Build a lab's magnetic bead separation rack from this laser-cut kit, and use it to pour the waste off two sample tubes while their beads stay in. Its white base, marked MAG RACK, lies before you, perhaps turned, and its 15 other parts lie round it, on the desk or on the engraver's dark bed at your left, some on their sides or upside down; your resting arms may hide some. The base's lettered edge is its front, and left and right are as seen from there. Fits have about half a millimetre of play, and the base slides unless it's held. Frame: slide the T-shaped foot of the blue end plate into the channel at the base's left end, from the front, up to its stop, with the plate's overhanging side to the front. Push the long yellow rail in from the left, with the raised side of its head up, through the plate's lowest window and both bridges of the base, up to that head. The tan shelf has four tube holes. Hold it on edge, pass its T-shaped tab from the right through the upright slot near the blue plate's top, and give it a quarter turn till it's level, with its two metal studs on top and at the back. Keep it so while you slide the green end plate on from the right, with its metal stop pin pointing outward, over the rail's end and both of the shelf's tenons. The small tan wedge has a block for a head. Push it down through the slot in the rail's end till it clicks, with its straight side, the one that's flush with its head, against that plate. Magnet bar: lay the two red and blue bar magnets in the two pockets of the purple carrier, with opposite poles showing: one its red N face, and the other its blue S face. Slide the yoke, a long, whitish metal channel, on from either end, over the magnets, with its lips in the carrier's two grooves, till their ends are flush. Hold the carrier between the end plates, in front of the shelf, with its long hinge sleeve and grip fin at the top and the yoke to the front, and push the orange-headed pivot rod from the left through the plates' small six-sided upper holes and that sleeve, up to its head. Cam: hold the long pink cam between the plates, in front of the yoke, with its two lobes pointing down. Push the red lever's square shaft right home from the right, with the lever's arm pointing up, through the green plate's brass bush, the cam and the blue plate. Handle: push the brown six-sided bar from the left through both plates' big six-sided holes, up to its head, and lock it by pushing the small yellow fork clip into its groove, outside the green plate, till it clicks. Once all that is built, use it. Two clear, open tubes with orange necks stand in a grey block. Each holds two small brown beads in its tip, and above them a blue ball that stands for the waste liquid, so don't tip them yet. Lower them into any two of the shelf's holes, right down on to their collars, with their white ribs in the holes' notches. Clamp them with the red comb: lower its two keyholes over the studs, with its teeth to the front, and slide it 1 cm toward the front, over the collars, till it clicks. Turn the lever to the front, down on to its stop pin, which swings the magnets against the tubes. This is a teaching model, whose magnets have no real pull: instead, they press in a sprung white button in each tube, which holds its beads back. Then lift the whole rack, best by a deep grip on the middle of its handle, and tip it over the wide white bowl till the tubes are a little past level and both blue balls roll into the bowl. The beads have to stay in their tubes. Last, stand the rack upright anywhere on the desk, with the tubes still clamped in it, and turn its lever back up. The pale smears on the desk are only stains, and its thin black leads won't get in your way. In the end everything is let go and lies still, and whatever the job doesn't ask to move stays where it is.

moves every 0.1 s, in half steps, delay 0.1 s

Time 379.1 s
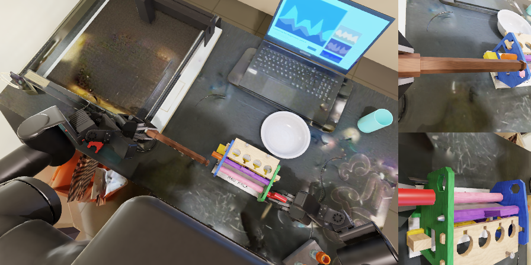C574 R562712256440572534548499587018e594623167 L463694306564575514458550424030e373626238

L523540488e518522504
L509508500
hold
hold
hold
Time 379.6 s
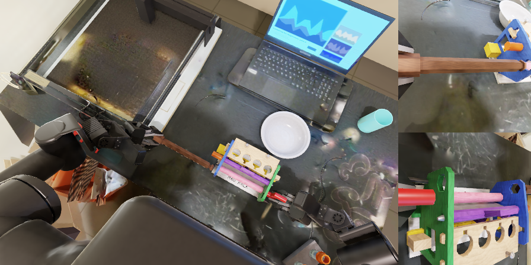C574 R562712256440572534548499587018e594623167 L467703304565575514458550424030e377630239

L500498500
L503496501
L509498495
L514500492
L518500491
L518498491
L518498491
L518498491
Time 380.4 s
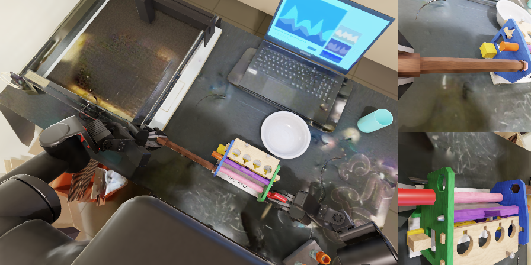C574 R562712256440572534548499587018e594623167 L470703302565575514458550424031e378632238

L518498491
L519498490
L519500490
L519500490
L518498491
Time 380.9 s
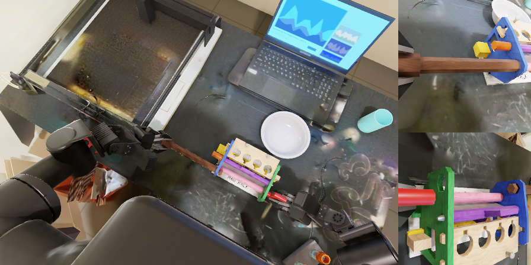C574 R562712256440572534549499587018e594623167 L474703300565575514458550424031e380633237

L518498491
L518498491
L519498490
L518498491
L518500491
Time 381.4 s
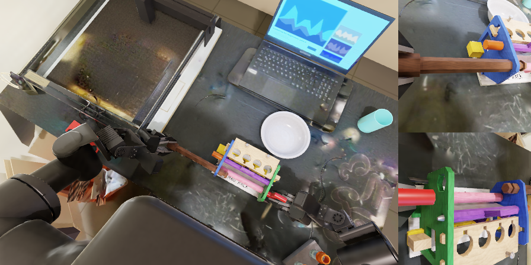C574 R562712256440572534549499587018e594623167 L478703298565575514458550424031e382635236

L518500491
L519498490
L519498490499502498490
L519498490
L517498489
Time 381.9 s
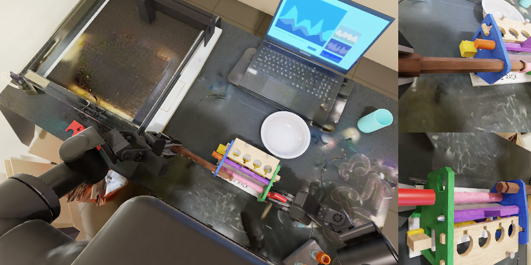C574 R562712256440572534549499587018e594623167 L483703296565575514458550424031e384637235

L518498488498498501490
L519498490
L519498490
L518498491
L518498491
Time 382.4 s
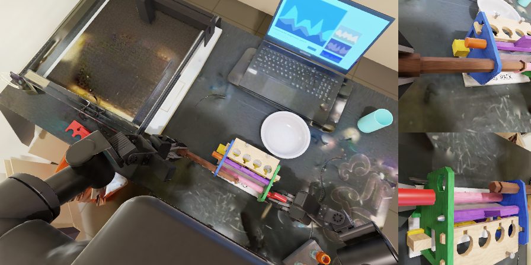C574 R562712256440572534549499587018e594623167 L487703293564575513458549424031e387639234

L518498491
L519498490
L519498490
L518498491
L518498491
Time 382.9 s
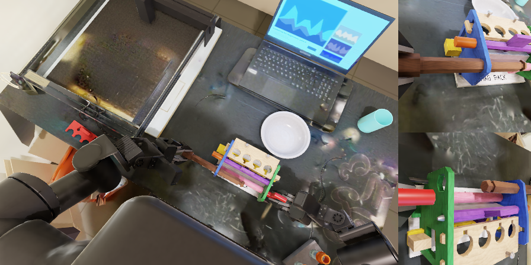C574 R562712256440572534549499587018e594623167 L492703290565575513458549424031e389641232

L519498490
L519498490
L518498491
L518500491
L518500491
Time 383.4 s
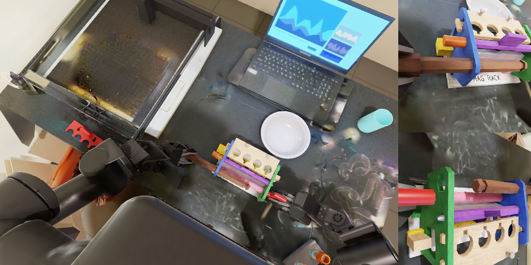C574 R562712256440572534549499587018e594623167 L496703288565575513458550424031e392643231

L518498491
L516500492
L514500492
L511500494
L511500494
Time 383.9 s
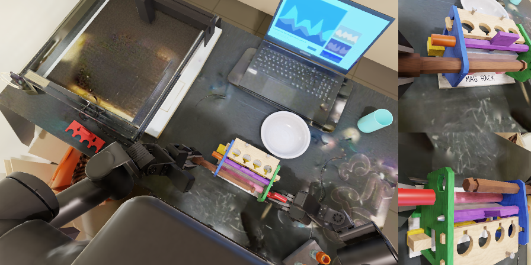C574 R562712256440572534549499587018e594623167 L500703286565575513458550424031e395644230

L511500494
L509500495
L507500496
L507500496
L509500495
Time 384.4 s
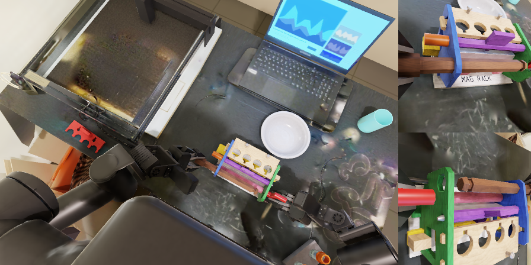C574 R562712256440572534549499587018e594623167 L502703285565575513458550424031e396645230

L509500495
L507500496
L507500496
L509500495
L509500495
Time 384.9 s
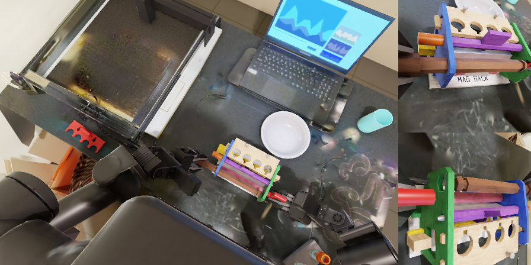C574 R562712256440572534549499587018e594623167 L504703284565575513458550424031e397646229

L507500496
L505500497
hold
hold
hold
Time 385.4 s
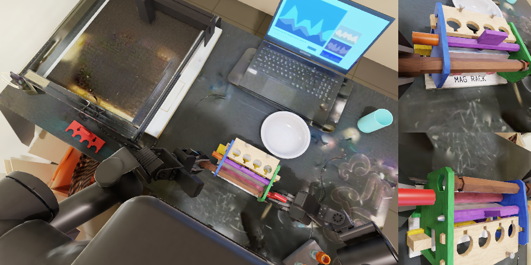C574 R562712256440572534549499587018e594623167 L505703283565575513458550424030e399647229

hold
L500500500
L502498499504500503490
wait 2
L502500499
L505500497
L508500494
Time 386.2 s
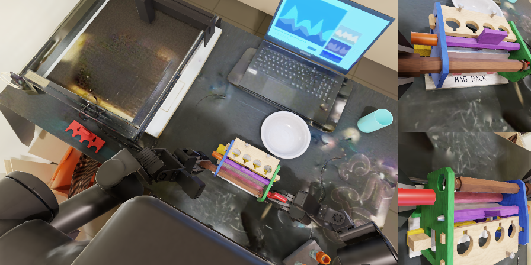C574 R562712256440572534549499587018e594623167 L506703283564576515458550425030e399647229

L508500494
L509500495
L509500495
L507500496
L508500494
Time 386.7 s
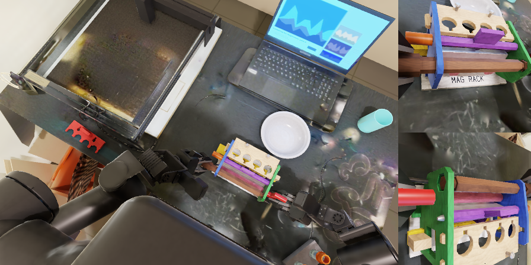C574 R562712256440572534549499587018e594622167 L508703282564576515458550424031e400647228

L508500494
L510500493e499502512
L510500493e499502512
L509500495
L509500495
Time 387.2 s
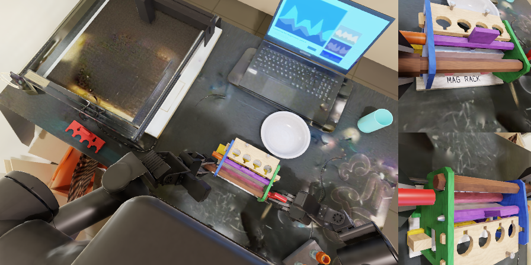C574 R562712256440572534549499587018e594623167 L510703280564576515458550425031e401648229

L507500496
L506500494
L506500494
L508500494
L510500493
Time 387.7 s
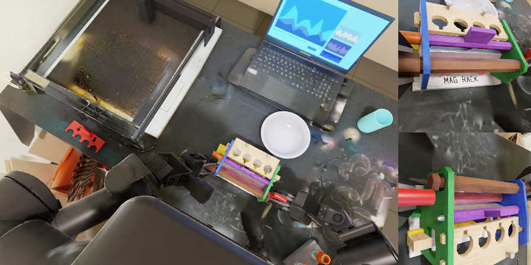C574 R562712256440572534549499587018e594622167 L511703280564576515458550425030e402648229

L510500493e501502511
L510500493e500502513
L510500493
L508500494
L507500492
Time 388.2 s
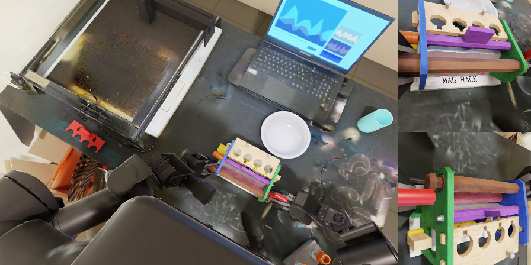C574 R563712256440572534549499587018e594622167 L512703280563576515458550424031e403649230

L507500492
L500500500500500500490
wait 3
R497500499500500500517
R497500499500500500517
R497500499500500500514
R504502498500500500505
R503502496
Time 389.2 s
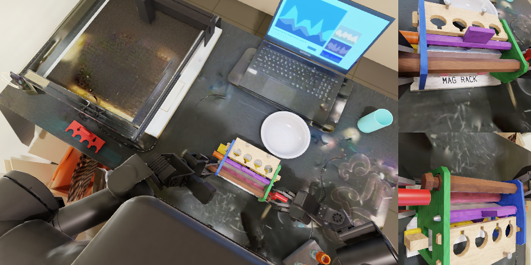C574 R562711256440572535549498587033e594623167 L512703280563576515458550424031e403649231

R504504495
R504504495
R504504495
R504504495
R504504495
R504504495
R504504495
R503504496
R501502497
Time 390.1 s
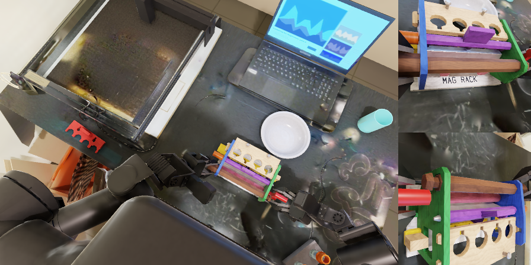C574 R562711256440572535548498588034e595622167 L512703280563576515458550424031e403649231

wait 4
R519476490
R539452479
R569436472502508499490
R582432470504514500490
R589438459504520500493
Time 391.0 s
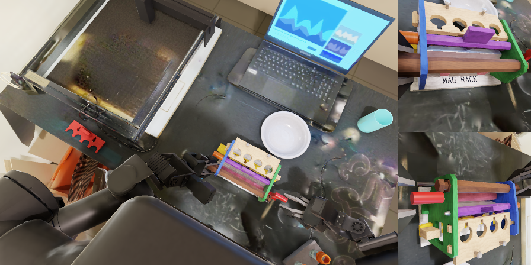C574 R569704252440571536550499586032e598615163 L512703280563576515458550424031e403649231

R587440456504524500500
R573452454504522500500
R559462457504520500500
R554468457503522501500
R534484471500514500500
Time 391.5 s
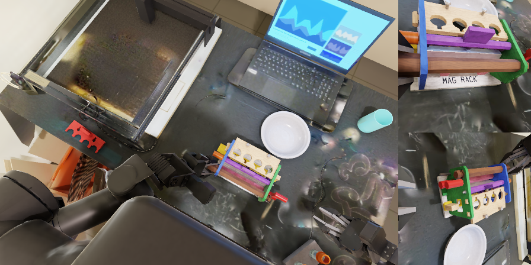C574 R589688242449568553568495573025e602593154 L512703280563576515458550425031e403649231

R531486468500516500500
R541476462504524503500
R543480457503520501500
R541484453503524501500
R545482449505532502500
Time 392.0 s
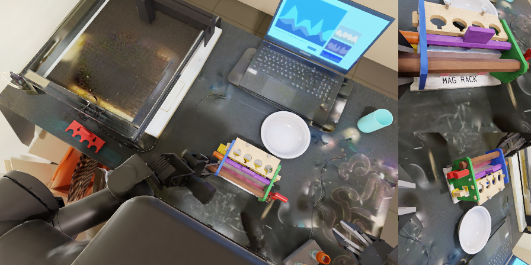C574 R598683234457566562579495561025e603582153 L512703280563576515458550425031e403649231

R531490456501520502500
R527496454501522502500
R535488452506532503500
R536496436504536503500
R534498437505536502500
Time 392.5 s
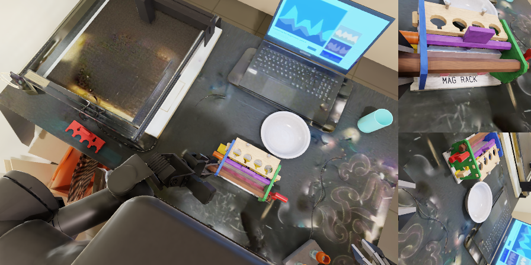C574 R608679222476560576594494535025e602575152 L512703280563576515458550425031e403649231

R528502438506534503500
R525508437505536504500
R521512437505536504500
R517514434506536503500
R513522434506536503500
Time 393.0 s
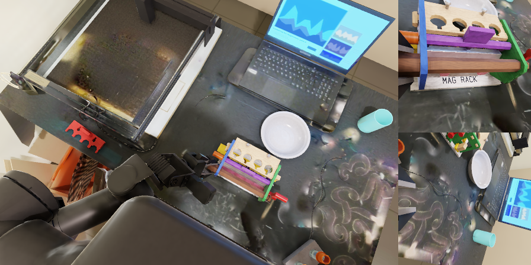C574 R616680207501555584600495502025e601577150 L512703280563576515458550425031e403649231

R508528434505534504500
R505534436505534504500
R502538436506532503500
R496530454504520503500
R491538462501512502500
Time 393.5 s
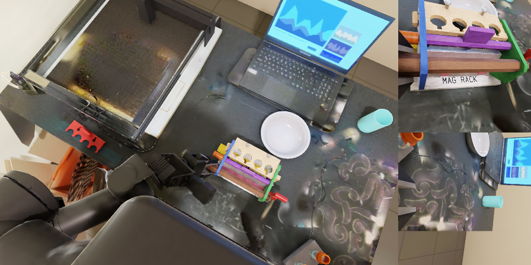C574 R618687191525551583596499472025e598589146 L512703280563576515458550425031e403649231

R493546461503510501500
R485558454501508502500
R489534472
R486538482
R484552486
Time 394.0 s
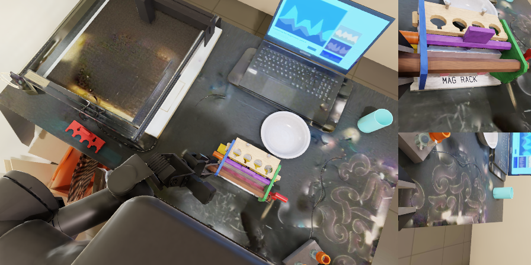C574 R615697182530550581594500465025e593601143 L512703280563576515458550425030e403649231

R476560485
R486538491
R489532501
R489530508
R487530509
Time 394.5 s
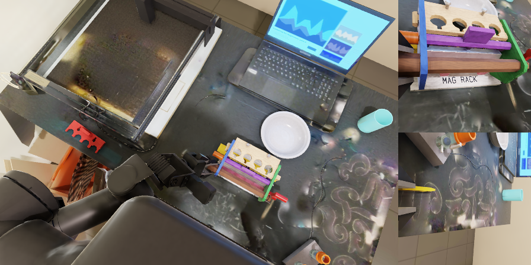C574 R611709179530551581594500465025e587612141 L512703280563576515458550425030e403649231

R494522510e476522490
R496518509e478516489
R499512503
R497512504
R498508505
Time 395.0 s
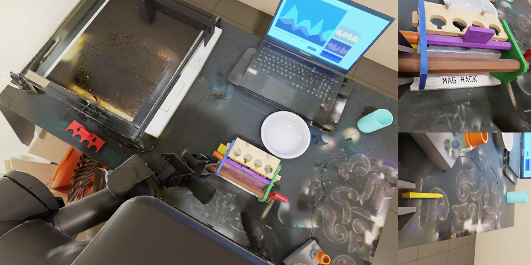C574 R608715180530551581594500465025e582617140 L512703280563576515458550425030e403649231

R500508504
R501508506
R501508506
R502504508
R504502507
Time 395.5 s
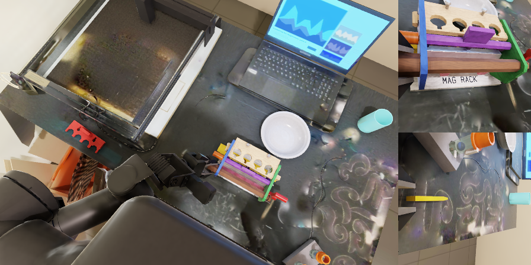C574 R607717180530551581594501465025e580619140 L512703280563576515458550425030e403649231

R505500504e492502493
R505498504e492500493
R506496499
hold
R502498504
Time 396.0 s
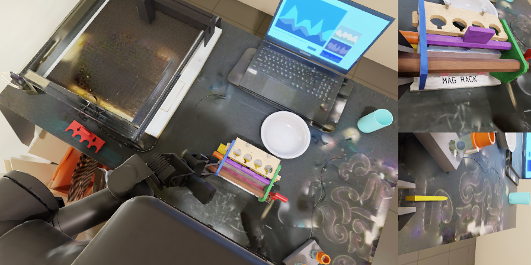C574 R607717181530550581594500465025e580619139 L512703280563576515458550425030e403649231

R502498504
R502498504
R504498503
R504498503
R502498504
R502498504
R504498503
R504498503
R504498503
R504498503
R504498503
R504498503
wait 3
R504504507
R507508512
R508510519
R508510519
R507508517
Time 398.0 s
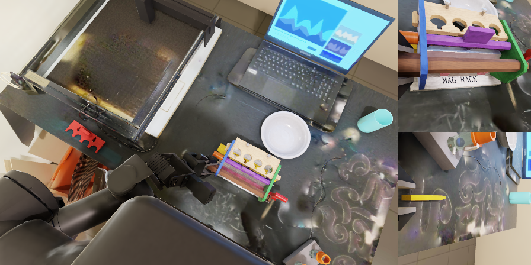C574 R608719183530550581594500465025e580620139 L512703280563576515458550425030e403649231

R505508513
R504506512
R504506512
R503504510
R503504510
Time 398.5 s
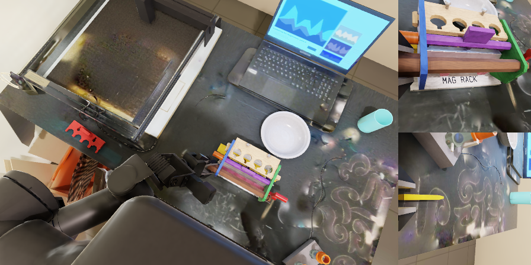C574 R609720186530550581594500465025e579622141 L512703280563576515458550425030e403649231

R503506510
R502504508502500499475e491504496
R500500504502500499475e492502493
R501500497500502500486
R498502496500502500493
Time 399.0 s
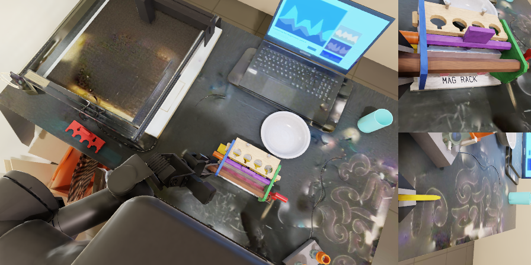C574 R610721188530549582594500465008e578623140 L512703280563576515458550425030e403649231

R499502498500500500493
R499502498500500500493
hold
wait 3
R499470498
R499440498
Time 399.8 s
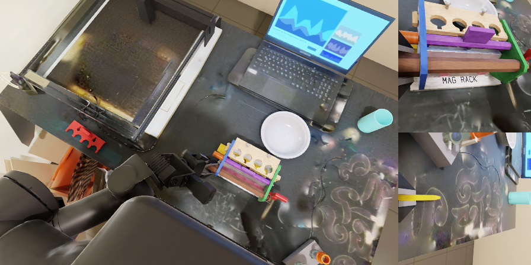C574 R610720188531549582594500465008e580620141 L512703280563576515458550425030e403649231

R501408506493500504493
R499394514488500507493
R493384529490494503493
R483390536491492500493
R480412535497480499493
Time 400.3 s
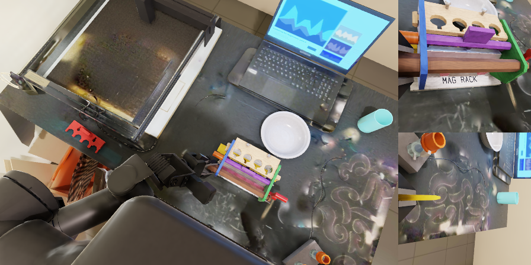C574 R610696192530555578594498465008e596595144 L512703280563576515458550425030e403649231

R479430534504468500493
R482450526507464501493
R485460524510464502493
R490466524511464499493
R490468524512462498493
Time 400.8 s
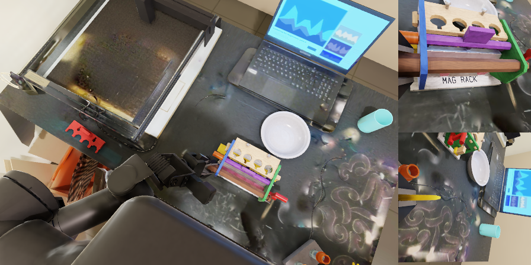C574 R604681199505551586600501494008e601582150 L512703280563576515458550425030e403649231

R492472523512462496493
R493474522511464494493
R492474523511464494493
R489476522511464492493
R491478521511464492493
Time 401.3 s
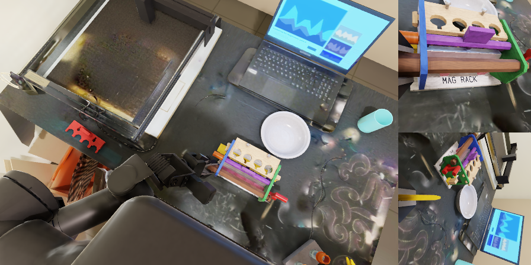C574 R600675204476543587596497528008e601583150 L512703280563576515458550425030e403649231

R492480523509464491493
R493480522510464488493
R493480522510464488493
R492482523510464488493
R492482523509464486493
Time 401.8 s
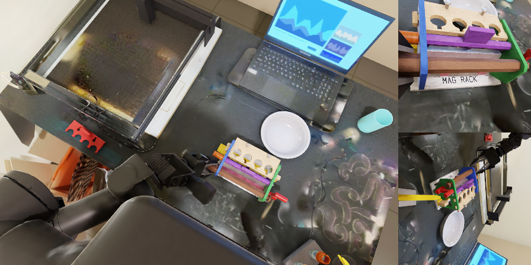C574 R597671207451541577580487558008e601585151 L512703280563576515458550425030e403649231

R493482522510466485493
R493482522509466484493
R492484523509466484493
R493484522508466482493
R497488515506480490493
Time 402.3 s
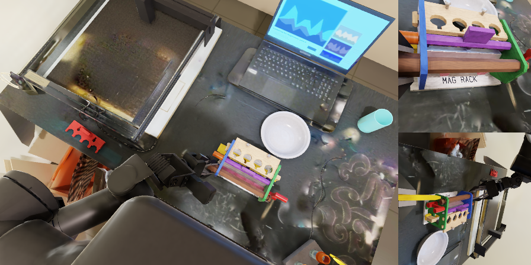C574 R593668211434544560555473579008e602586152 L512703280563576515458550425030e403649231

R500488516506484490493
R492494511505480488493
R494490514507480487493
R497492511503488494493
R497492511503490494493
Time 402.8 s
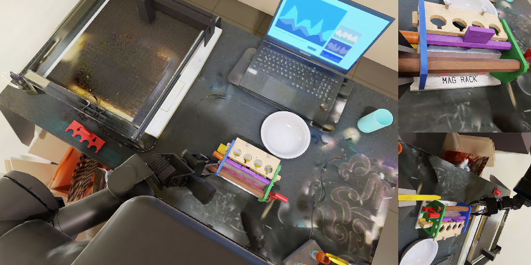C574 R592666214429549551538466586008e602586153 L512703280563576515458550425030e403649231

R493494508504486491493
R494490510504484491493
R495490512503486489493
R496494509502490492493
R498494505503494496493
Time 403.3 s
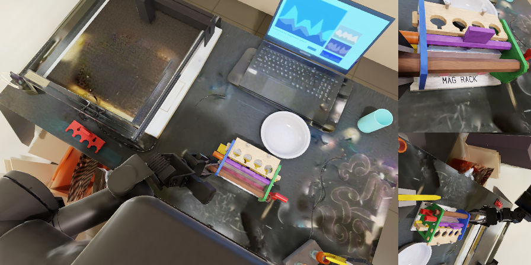C574 R591665215427553544526462589008e603585154 L512703280563576515458550425030e403649231

hold
hold
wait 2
R495496507502486490493
R490492512506474481493
R491486521508472477493
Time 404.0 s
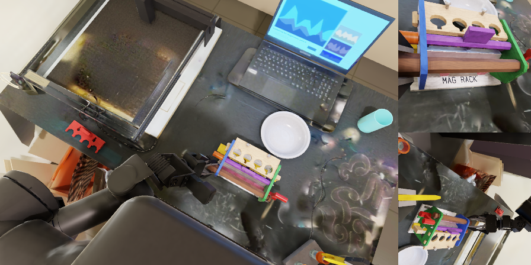C574 R590665216427557538515460590008e603585154 L512703280563576515458550425030e403649231

R491488521507472476493
R489486522508472473493
R488486524508472473493
R487486523507472474493
R486490521507474471493
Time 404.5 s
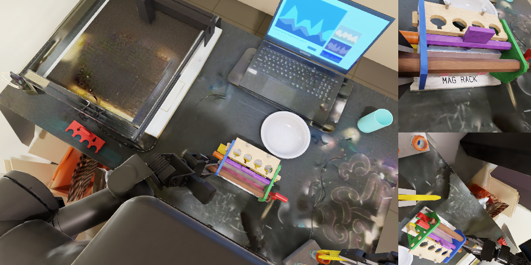C574 R587663220434572523482456588008e603579155 L512703280563576515458550425030e403649231

R488490520507476471493
R486488521507476471493
R485492519506476469493
R484490520508476468493
R484492520508478468493
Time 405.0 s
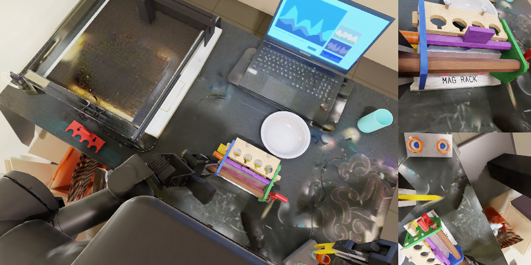C574 R585662224450586515454460579008e603572155 L512703280563576515458550425030e403649231

R484492520508480468493
R481494519508480468493
R479494520507480467493
R477494521507482467493
R476496524510484468493
